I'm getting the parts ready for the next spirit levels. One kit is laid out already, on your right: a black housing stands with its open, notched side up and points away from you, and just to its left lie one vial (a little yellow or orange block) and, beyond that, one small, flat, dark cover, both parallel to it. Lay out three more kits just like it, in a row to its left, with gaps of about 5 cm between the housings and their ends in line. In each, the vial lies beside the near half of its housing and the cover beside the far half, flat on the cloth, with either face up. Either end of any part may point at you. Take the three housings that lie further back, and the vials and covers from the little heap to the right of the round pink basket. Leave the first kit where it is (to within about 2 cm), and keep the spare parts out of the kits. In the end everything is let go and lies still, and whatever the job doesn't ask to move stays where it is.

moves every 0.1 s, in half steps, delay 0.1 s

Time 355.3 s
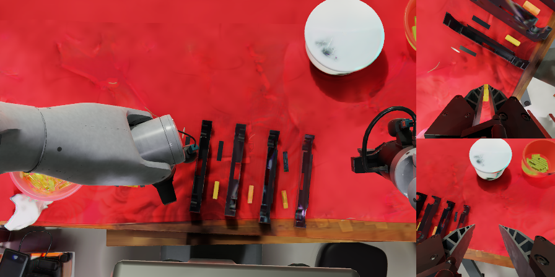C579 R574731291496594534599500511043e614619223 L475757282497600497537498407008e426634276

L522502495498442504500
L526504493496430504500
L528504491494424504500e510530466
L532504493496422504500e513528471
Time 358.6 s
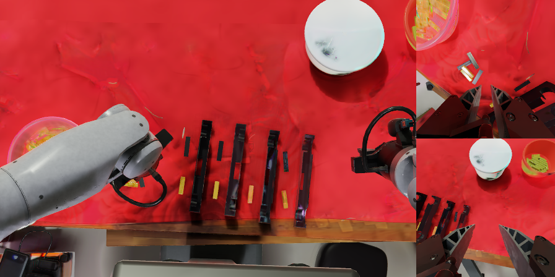C579 R574731291496594534599500511043e614619223 L468760287501600498563501578017e419647249

L454508506504436502500
L464510506502450502500
L478522503500470502500
L492532502500486500500
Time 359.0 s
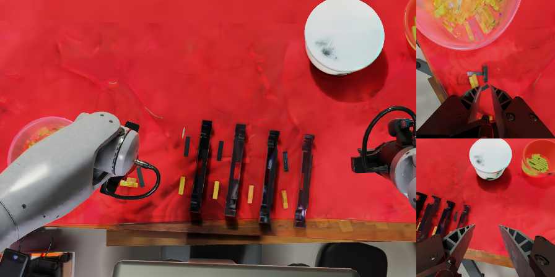C579 R574731291496594534599500511043e614619223 L459762288499600500530500595017e418648242

L502522500
L502506500
L504500502
L504498502
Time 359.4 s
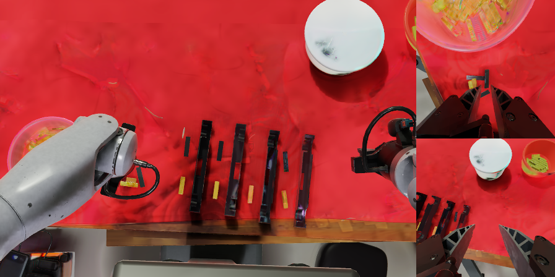C579 R574731291496594534599500511043e614619223 L459765288500600500528500596017e420649242

L504498502
L504498502
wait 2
L504508500
L504518500
L502522500
L500522500
L498516500
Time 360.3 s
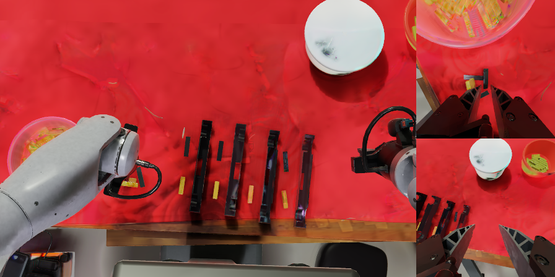C579 R574731291496594534599500511043e614619223 L460768288501600500528500596017e422650243

L498508500
hold
hold
hold
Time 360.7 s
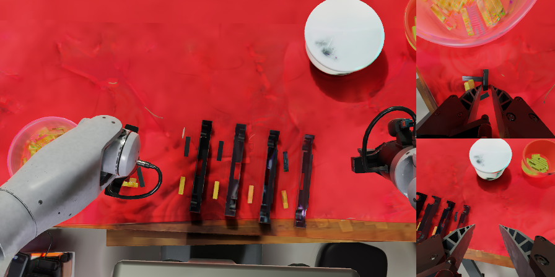C579 R574731291496594534599500511043e614619223 L460769288500600499528501596018e423651243

hold
L498502500502500500489
L498502500502500500490
L498500500502500500495
L496500498
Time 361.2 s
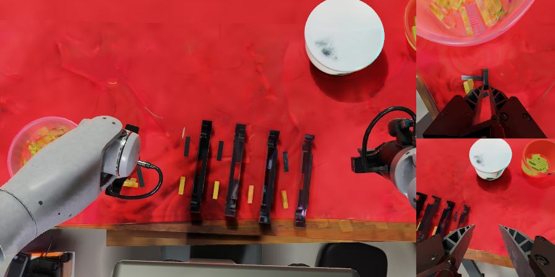C579 R574731291496594534599500511043e614619223 L460769288501600500528500596009e423651243

L496500498
L496500500
L496488500
L498478500
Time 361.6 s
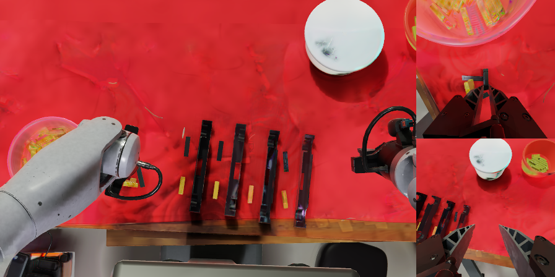C579 R574731291496594534599500511043e614619223 L460769288500600500528500596009e422650243

L502456500500502500500
L504438500500504500500
L520452503502520500500
L534474502502534498500
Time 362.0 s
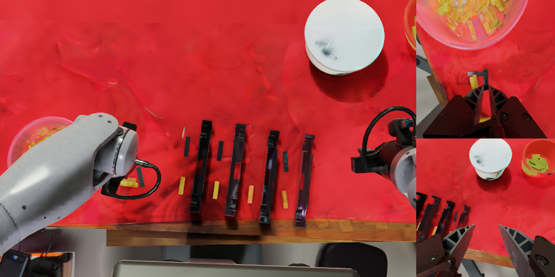C579 R574731291496594534599500511043e614619223 L461759288500600500533500594009e417648243

L552484500502546498500
L556486505504554498500
L550490504504542496500
L534494502502526498500
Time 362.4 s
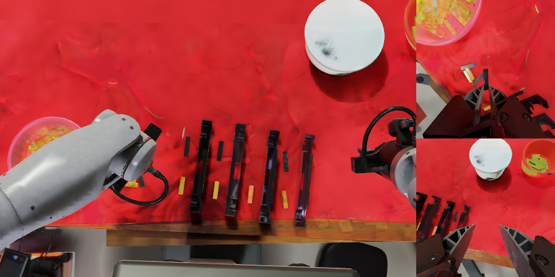C579 R574731291496594534599500511043e614619223 L470757288501600502562498578009e418647246

L516496501500512500500
L512498503
L506498502
L506498500
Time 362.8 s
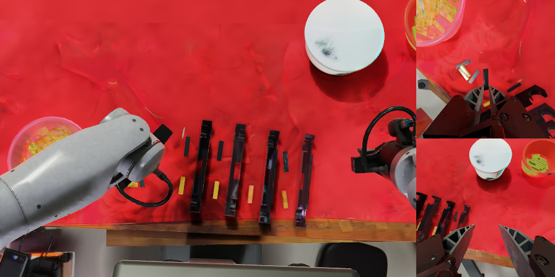C579 R574731291496594534599500511043e614619223 L472757288501600502566498575009e419647248

L504498500
L504498500
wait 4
L516500501502508498500
L532500501502516498500
L570502501502538498500
L598502502504554500500
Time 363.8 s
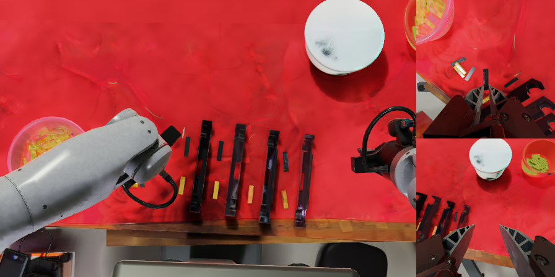C579 R574731291496594534599500511043e614619223 L478757288502600503576496565009e423648250

L624500504504564498500
L632500504504570498500
L634500506506572498500
L636500506506572496500
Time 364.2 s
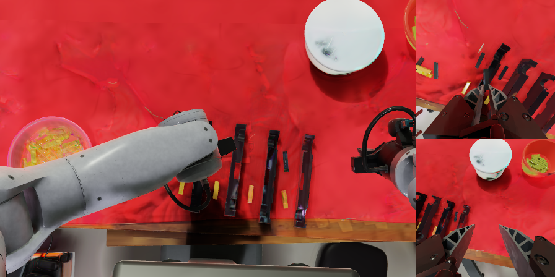C579 R574731291496594534599500511043e614619223 L504757288505600504598494521009e440650259

L616516507504562498500
L598534508504552500500
L556550507502530502500
L526556503502514502500
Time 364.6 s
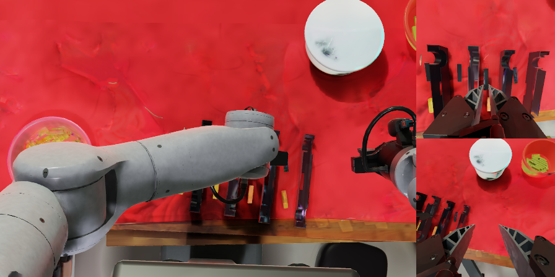C579 R574731291496594534599500511043e614619223 L525763289509600504598492484009e460649263

L500542502
L496522496
L498510498
L498504498
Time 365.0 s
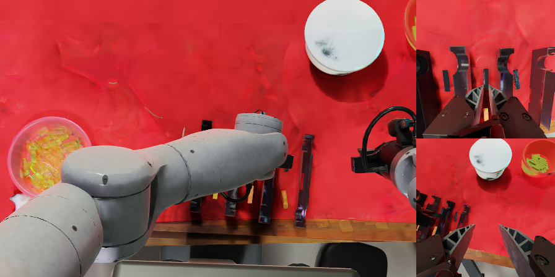C579 R574731291496594534599500511043e614619223 L525769289508600504598493482009e470648262

L498502496
L498502496
L496502498
L496502498
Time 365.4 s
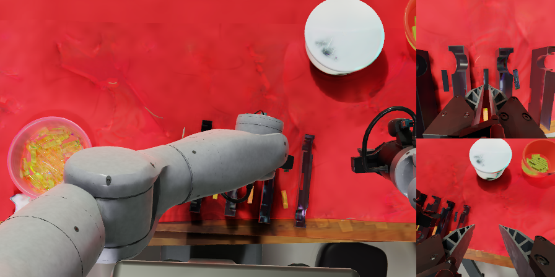C579 R574731291496594534599500511043e614619223 L525769289508600504598493482009e470648262

L496502500
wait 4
L498500500500500500510
L498500500500500500510
L500500500500500500506
hold
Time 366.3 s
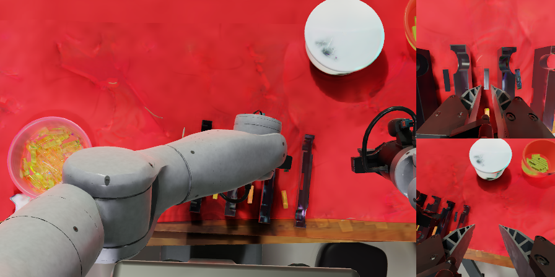C579 R574731291496594534599500511043e614619223 L524769289508600504598493482018e470648262

hold
hold
L502486500
L502470500
L488438503
